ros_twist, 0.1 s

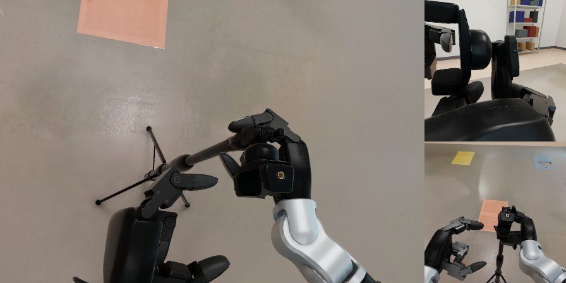R 377 11 831, 40 91 -7, 92 -40 0, 32, tips -11 63 120, -15 103 118, -46 42 50. L 281 57 887, 12 -99 4, 98 13 16, 76, tips 24 39 119, 27 129 121, 51 44 51. Camera 310 190 1270, 15 -33 -93, -7 -94 32

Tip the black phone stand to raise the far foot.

right_twist: {linear: {x: 0.011, y: 0.003, z: -0.001}, angular: {x: 0.00, y: 0.00, z: 0.00}}
right_gripper: {position: 0.028}
right_thumb: {thumb_x: 0.000, thumb_y: 0.000, thumb_z: 0.000}
right_index: {index_x: 0.000, index_y: 0.000, index_z: 0.000}
right_middle: {middle_x: 0.000, middle_y: 0.000, middle_z: 0.000}
left_twist: {linear: {x: 0.004, y: -0.049, z: 0.006}, angular: {x: 0.04, y: 0.00, z: 0.01}}
left_gripper: {position: 0.066}
left_thumb: {thumb_x: 0.000, thumb_y: 0.000, thumb_z: 0.000}
left_index: {index_x: 0.000, index_y: 0.000, index_z: 0.000}
left_middle: {middle_x: 0.000, middle_y: 0.000, middle_z: 0.000}
